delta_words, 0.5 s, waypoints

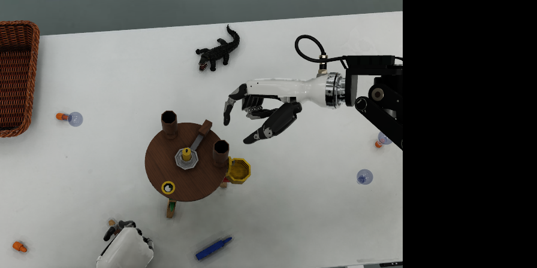R 60 695 285, -73 13 -67, -67 4 74, 38, tips -66 115 168, -74 175 184, -68 118 134, -87 121 123, -107 124 112. L -147 908 125, -16 95 28, 80 -4 60, 38, tips 29 112 189, 31 185 200, 38 127 148, 59 132 142, 80 136 135. Camera 931, 0 93 38, 100 0 0

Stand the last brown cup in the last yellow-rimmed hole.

R right 0 tipaway 0 open 5t500500500i500499500 L left 3 down 6 away 5 tipaway 0 open 4t500500500i500499500m500500500l500500500
